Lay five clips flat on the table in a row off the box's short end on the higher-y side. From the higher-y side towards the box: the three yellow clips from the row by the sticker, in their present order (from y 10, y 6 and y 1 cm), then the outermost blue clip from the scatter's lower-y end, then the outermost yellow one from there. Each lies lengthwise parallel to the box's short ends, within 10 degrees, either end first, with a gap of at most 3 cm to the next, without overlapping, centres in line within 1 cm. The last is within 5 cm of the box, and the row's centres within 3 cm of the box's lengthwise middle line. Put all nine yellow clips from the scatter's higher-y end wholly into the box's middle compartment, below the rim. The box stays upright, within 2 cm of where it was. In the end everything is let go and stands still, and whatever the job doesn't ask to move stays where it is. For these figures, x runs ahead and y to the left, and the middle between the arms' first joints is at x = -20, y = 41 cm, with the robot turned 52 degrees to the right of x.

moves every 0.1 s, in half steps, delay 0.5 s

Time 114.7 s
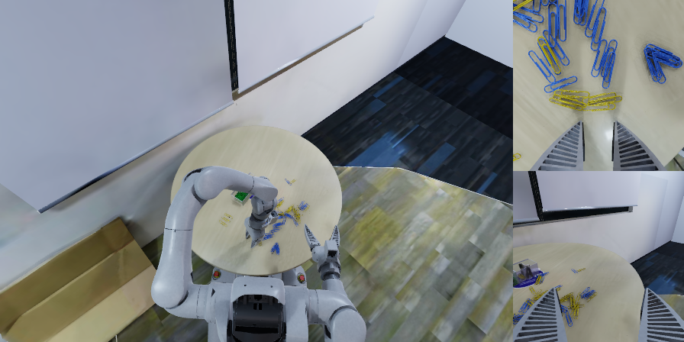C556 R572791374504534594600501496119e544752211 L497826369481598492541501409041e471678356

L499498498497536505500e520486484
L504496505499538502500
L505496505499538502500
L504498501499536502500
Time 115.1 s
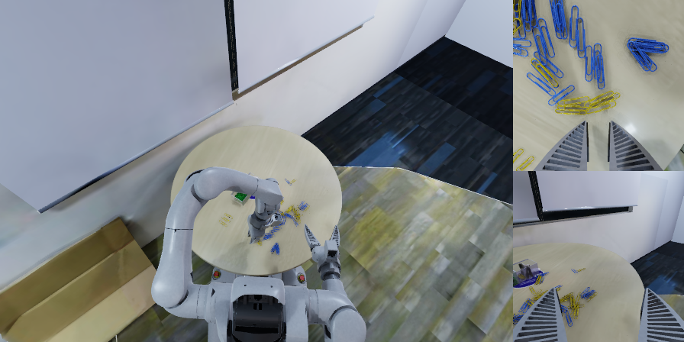C556 R572791374504534594600501496119e544752211 L498824371478598498516501401029e471678355

L505498503501538502500e514482484
L505498503501538502500e514480484
L504496505501538504500
L502496506499536504500
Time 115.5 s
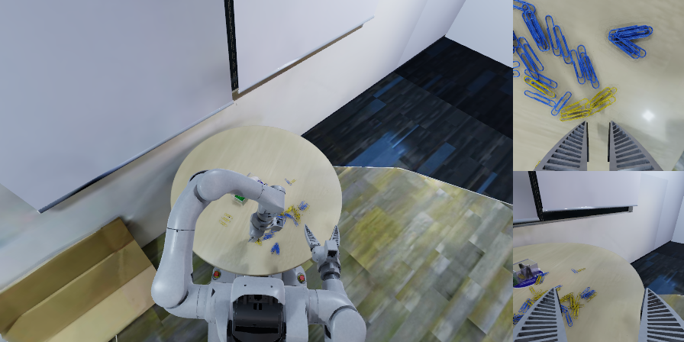C556 R572791374504534594600501496119e544752211 L497824373475597503489500401029e474676353

L502498506499538504500
L502498506501538502500e495490497
L501498504501538502500e489490499
L501498504501536502500
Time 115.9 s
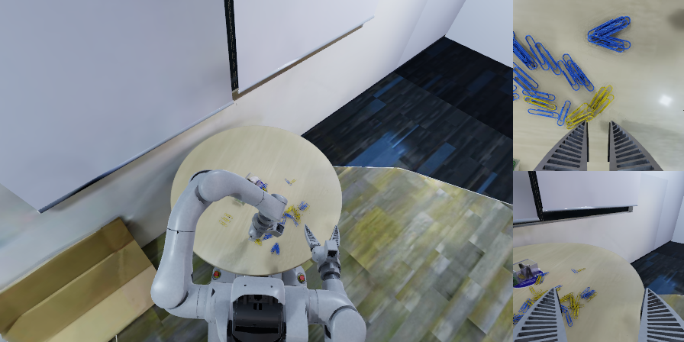C556 R572791374504534594600501496119e544752211 L498824374476596510463501407029e475674351

L502498506501536502500
L502498506501536504500
L502498506503536503500
L502498506502538501500e491490496
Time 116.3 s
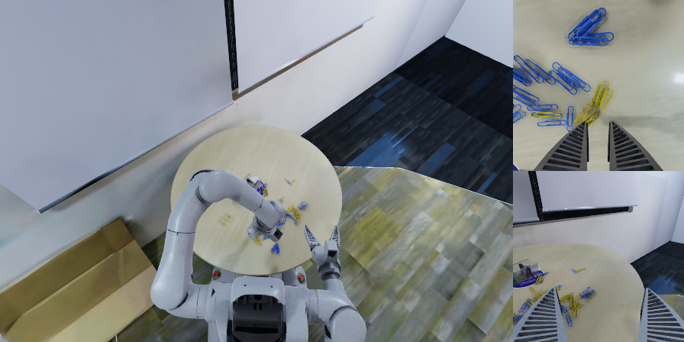C556 R572791374504534594600501496119e544752211 L499824377478596518439500421029e476671349

L502498508501538502500e485490500
L500500506501536502500
L500502508502536501500
L503504510502536501500
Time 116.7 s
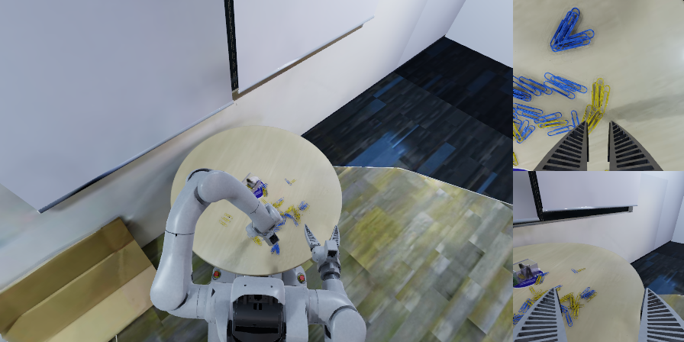C556 R572791374504534594600501496119e544752211 L499824379482595524421500439029e475668348

L501502504501522502500
L500504500501510502500e493504506
L501506504502510499500e493508510
L501510502500510500500
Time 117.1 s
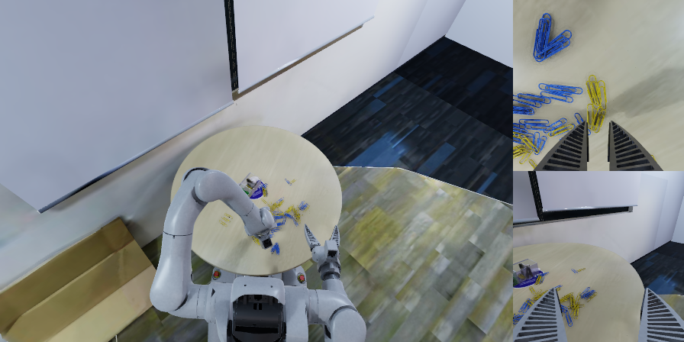C556 R572791374504534594600501496119e544752211 L500824381488595530407500463029e474667347

L501510502500510500500
L502508501500508500500
L500504500
hold
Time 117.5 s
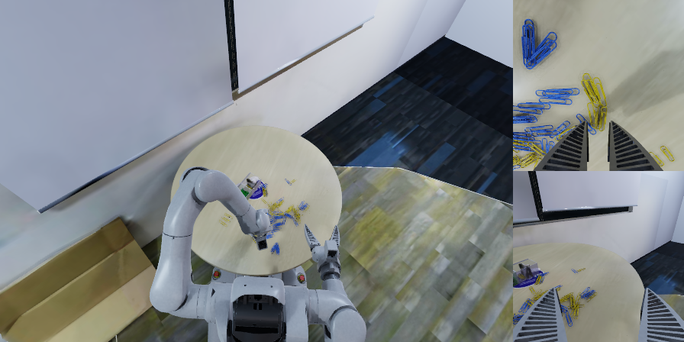C556 R572791374504534594600501496119e544752211 L500825382492594532403500475029e474666347

hold
hold
L498506501500504500508
L496508501500508500508
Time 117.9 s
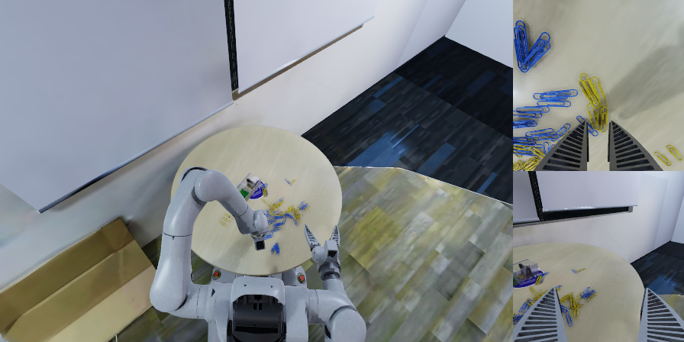C556 R572791374504534594600501496119e544752211 L500826383494594533402500480029e474667347

L493510498501508502505
L495508497
L498506501e493508510
L499504502e489508512
L500504500
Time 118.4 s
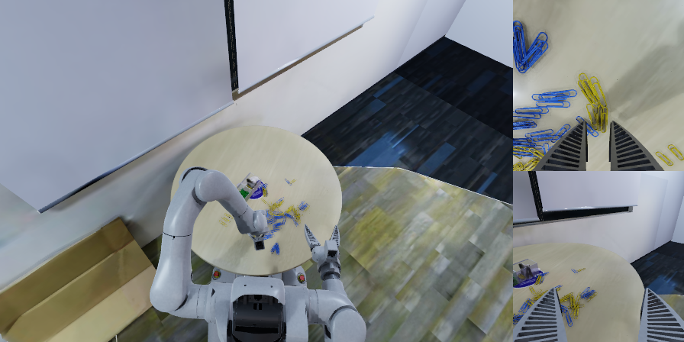C556 R572791374504534594600501496119e544752211 L500827383495594533402500483035e474667347

L500504500
hold
hold
hold
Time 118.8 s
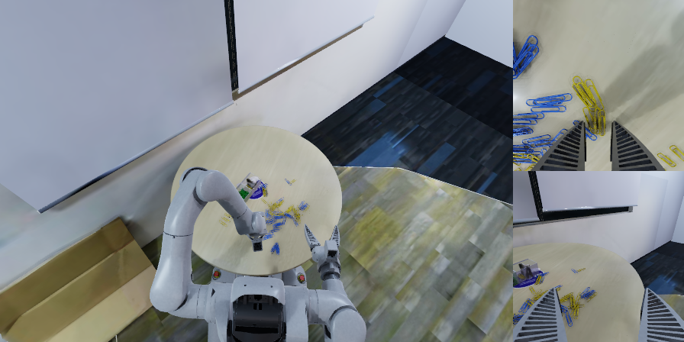C556 R572791374504534594600501496119e544752211 L499828383494594533401500485036e474668348

L501502504
hold
hold
Le491504507
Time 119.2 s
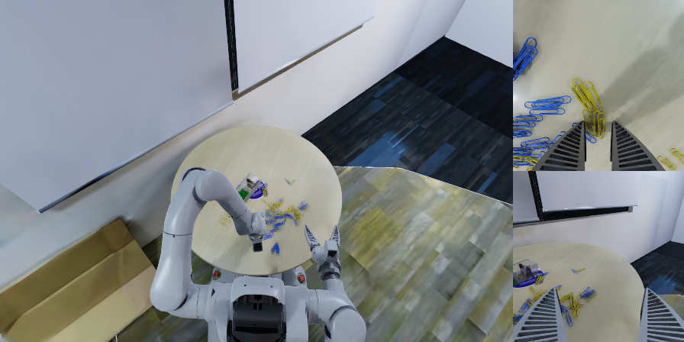C556 R572791374504534594600501496119e544752211 L499829382494594533401499485036e473669349

Le491504507
hold
hold
hold
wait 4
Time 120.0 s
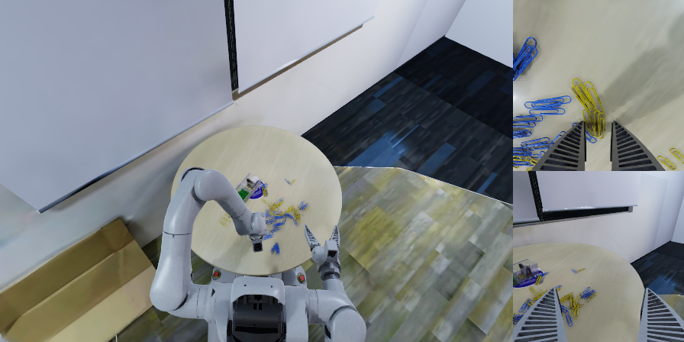C556 R572791374504534594600501496119e544752211 L499829382494594533401499485036e473669350

hold
hold
hold
L499502504499500498472
L499502504499500498472
L500500500500500500487
L500500500500500500505
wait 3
L501490502
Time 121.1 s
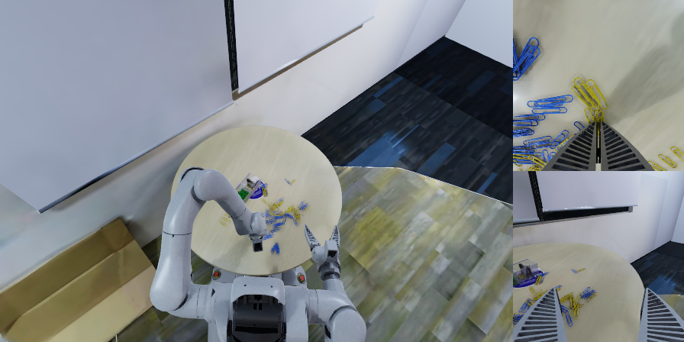C556 R572791374504534594600501496119e544752211 L500828383495594533401500485003e473669349

L500482500
L509472518
L519466536500496500500
L518474532
